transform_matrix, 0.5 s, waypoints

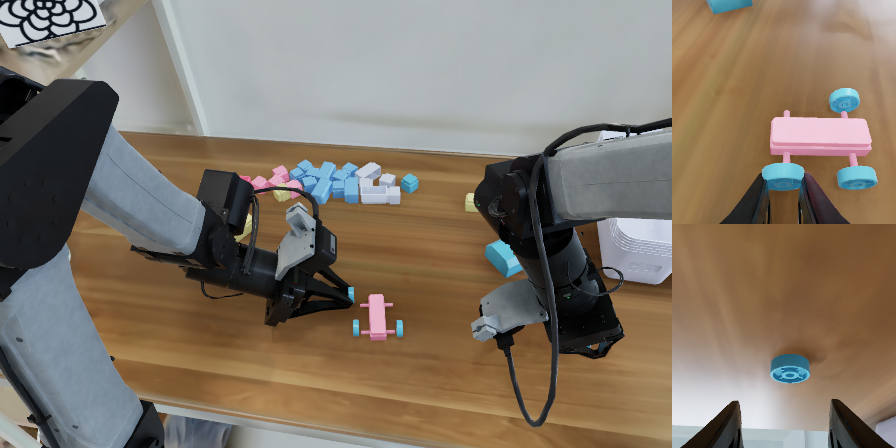R 226 -226 34, 3 -47 -88, 99 11 -2, 43. L 261 61 26, 12 -87 -47, -99 -14 2, 17. Camera -108 -13 554, 67 13 -73, 13 -99 -6
right matrix: -0.106 0.994 0.031 0.226 0.874 0.108 -0.474 -0.226 -0.475 -0.024 -0.880 0.034; gripper: 0.043
left matrix: 0.082 -0.990 0.116 0.261 -0.468 -0.141 -0.873 0.061 0.880 0.017 -0.475 0.026; gripper: 0.017

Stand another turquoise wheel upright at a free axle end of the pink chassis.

right matrix: -0.104 0.994 0.035 0.228 0.874 0.108 -0.473 -0.225 -0.474 -0.019 -0.880 0.027
left matrix: 0.083 -0.990 0.114 0.260 -0.468 -0.140 -0.873 0.060 0.880 0.019 -0.475 0.020; gripper: 0.011
